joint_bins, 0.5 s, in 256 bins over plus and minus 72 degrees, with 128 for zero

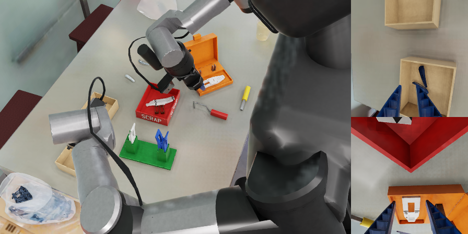R joints -64 -50 86 -75 -75 84 -93, 299 -332 30, -31 -35 -88, 76 -65 0, 44. L joints -62 29 -57 -66 -130 -53 -50, 544 53 80, 43 -25 -86, -90 -5 -44, 20. Camera 85 414 937, 22 -53 -82, -92 -38 0

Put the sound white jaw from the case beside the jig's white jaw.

129 129 128 130 128 127 128 0 128 128 128 128 128 128 128 54
